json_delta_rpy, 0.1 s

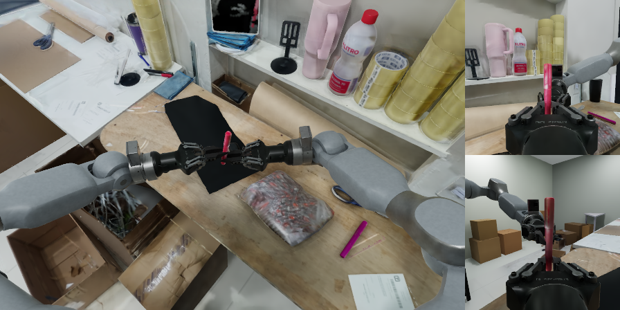R 511 163 151, -31 95 -11, 95 31 -2, 13. L 510 164 186, 50 -87 0, -87 -50 0, 13. Camera 98 15 805, 54 16 -82, 28 -96 0

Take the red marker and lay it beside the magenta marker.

{"right": {"position": {"x": -0.1, "y": -0.1, "z": -1.0}, "rotation": {"roll": 0.1, "pitch": 0.1, "yaw": 0.0}, "grip": 0.00}, "left": {"grip": 0.36}}
